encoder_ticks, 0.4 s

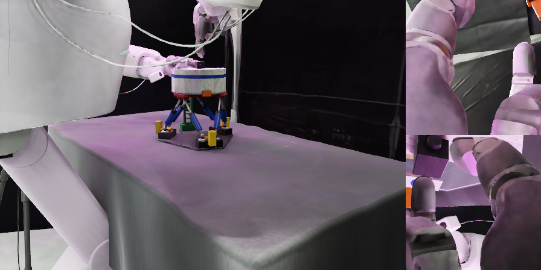R joints 83 -52 15 113 -111 27 7, 416 -32 272, 12 20 -97, -71 -67 -23, 24, tips -49 -80 195, -46 -110 194, -27 -78 95, -8 -80 90, 11 -87 79. L joints 54 -45 39 64 -53 40 19, 499 151 231, -34 -94 -4, 87 -30 -38, 42, tips -54 69 195, -52 122 195, -30 81 94, -8 84 90, 10 90 79. Camera -225 -891 267, 58 78 -22, 80 -60 0
2998,1455,2217,3336,787,2357,2126,24,-49,-80,195,-46,-110,194,-27,-78,95,-8,-80,90,11,-87,79,2659,1541,2487,2779,1443,2506,2265,42,-54,69,195,-52,122,195,-30,81,94,-8,84,90,10,90,79

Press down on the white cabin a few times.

3038,1546,2221,3308,905,2466,1994,27,-49,-81,195,-46,-110,194,-27,-78,95,-8,-80,90,11,-87,79,2659,1541,2487,2779,1443,2506,2265,46,-54,69,195,-52,122,195,-30,81,94,-8,84,90,10,90,79
